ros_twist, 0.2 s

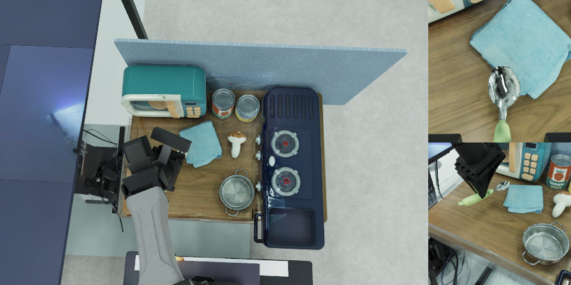R 309 109 69, 38 -17 -91, -36 -93 2, 17. Camera 223 -22 894, 22 1 -98, 5 -100 0

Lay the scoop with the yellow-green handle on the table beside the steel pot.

twist: {linear: {x: -0.071, y: -0.117, z: -0.022}, angular: {x: -0.01, y: 0.01, z: -0.44}}
gripper: {position: 0.000}
